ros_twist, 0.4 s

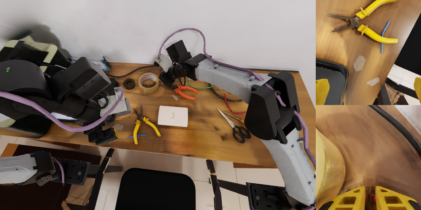R 464 43 18, 34 53 -78, 85 -53 0, 11. L 174 182 152, 10 -23 -97, -91 -42 1, 94. Camera 54 -3 552, 42 9 -90, 11 -99 -5

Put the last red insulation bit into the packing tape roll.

right_twist: {linear: {x: 0.001, y: -0.001, z: 0.004}, angular: {x: 0.00, y: -0.01, z: 0.00}}
right_gripper: {position: 0.011}
left_twist: {linear: {x: 0.000, y: 0.000, z: 0.000}, angular: {x: 0.00, y: 0.00, z: 0.00}}
left_gripper: {position: 0.094}
